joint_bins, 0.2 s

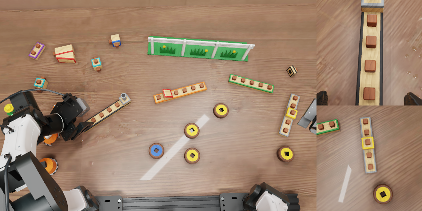R joints -34 59 77 -80 -3 -2, 188 -369 287, 44 -28 -85, -53 -85 0, 93. L joints 28 88 46 -43 43 82, 276 267 82, 40 -58 -71, -83 -56 -1, 59. Camera 20 38 903, 33 -1 -94, -2 -100 0

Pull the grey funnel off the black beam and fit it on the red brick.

128 128 128 128 128 128 255 128 127 127 129 128 128 157
